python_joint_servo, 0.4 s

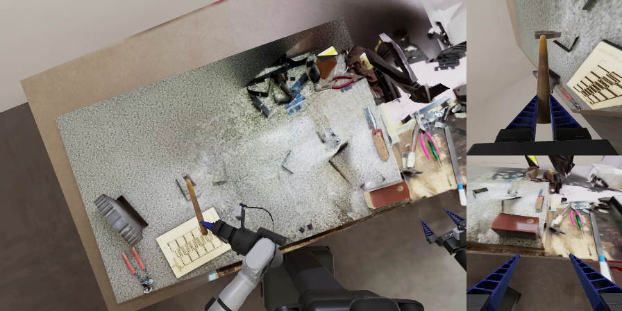R joints 39 -65 -59 -123 -105 57 -115, 339 -424 126, 75 29 -59, 38 -92 3, 103. L joints 32 123 54 -120 65 105 91, 370 509 251, 32 77 -55, -51 -35 -79, 24. Camera 568 389 1479, 4 0 -100, -4 -100 0
right.servo_j([0.680, -1.143, -1.021, -2.144, -1.832, 1.003, -2.004])
right.gripper.move(0.103)
left.servo_j([0.563, 2.142, 0.949, -2.101, 1.134, 1.838, 1.584])
left.gripper.move(0.024)

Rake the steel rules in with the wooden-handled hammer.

left.servo_j([0.670, 2.362, 0.944, -2.038, 1.237, 1.650, 1.021])
left.gripper.move(0.000)
